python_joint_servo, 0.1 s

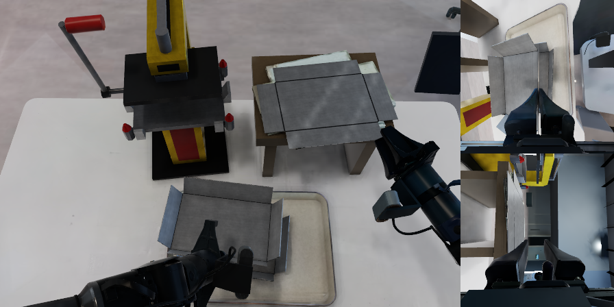R joints -13 77 -31 -52 -55 -54, 367 -243 275, 88 47 -1, 1 -1 100, 28. L joints -66 78 -49 20 42 22, 176 48 151, 37 -28 -89, -90 10 -41, 2. Camera -3 2 878, 49 4 -87, 3 -100 -3
right.servo_j([-0.220, 1.344, -0.544, -0.904, -0.957, -0.937])
right.gripper.move(0.028)
left.servo_j([-1.145, 1.359, -0.848, 0.357, 0.731, 0.385])
left.gripper.move(0.002)

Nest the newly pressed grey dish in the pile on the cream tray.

left.servo_j([-1.164, 1.437, -0.788, 0.449, 0.576, 0.274])
left.gripper.move(0.000)
